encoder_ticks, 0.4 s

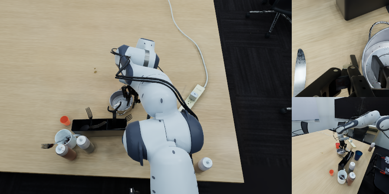R joints 6 66 1 -56 16 89 24, 607 159 49, -57 24 -79, 39 92 0, 27. Camera 171 92 986, 46 -1 -89, 0 -100 1
2122,2794,2059,1409,2232,3058,2319,27

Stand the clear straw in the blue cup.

2132,2589,2013,1168,2191,3226,2297,26
